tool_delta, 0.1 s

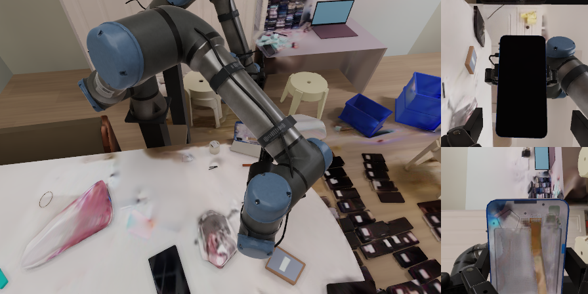R 138 503 463, 22 0 97, 0 100 0, 75. L 93 500 549, 20 0 -98, 0 -100 -1, 87. Camera 687, 0 76 65, 100 0 0

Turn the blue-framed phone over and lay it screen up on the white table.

R501500500500500500460 L497499503500500500500
